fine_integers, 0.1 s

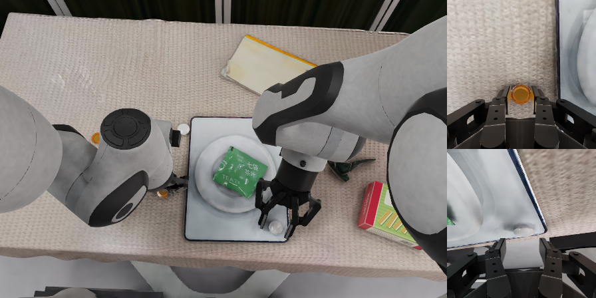R 223 -151 36, -71 22 -67, -30 -95 1, 46. L 289 101 23, 0 0 -100, -5 -100 0, 27. Camera 82 -50 825, 36 3 -93, 7 -100 0
22264,-15133,3576,-27357,4275,12115,4574,28904,10125,2295,-31402,732,-58,2667

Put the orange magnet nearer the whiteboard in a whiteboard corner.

22930,-15359,5110,-27428,5469,11214,5015,28899,10125,2293,-31398,740,-60,0
